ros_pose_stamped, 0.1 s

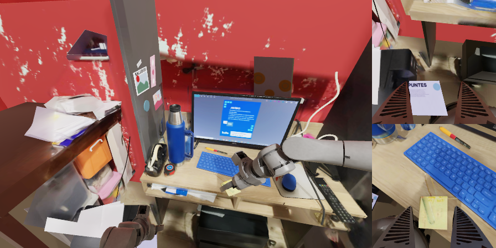R 505 -183 18, 38 16 -91, 39 -92 0, 97. L 421 219 -204, 47 -1 -88, -2 -100 0, 119. Base. Camera 49 25 656, 85 1 -53, 1 -100 -1
right_pose: {position: {x: 0.5053, y: -0.1828, z: 0.0178}, orientation: {x: -0.958, y: -0.196, z: -0.206, w: 0.043}}
right_gripper: {position: 0.0967}
left_pose: {position: {x: 0.4208, y: 0.2194, z: -0.2037}, orientation: {x: 0.970, y: -0.011, z: 0.242, w: 0.002}}
left_gripper: {position: 0.1189}
base: {forward: 0.0000, left: 0.0000, turn_left: 0.000}

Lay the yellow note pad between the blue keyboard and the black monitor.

right_pose: {position: {x: 0.5060, y: -0.1818, z: 0.0167}, orientation: {x: -0.958, y: -0.197, z: -0.206, w: 0.044}}
right_gripper: {position: 0.0926}
base: {forward: -0.0001, left: 0.0000, turn_left: 0.000}
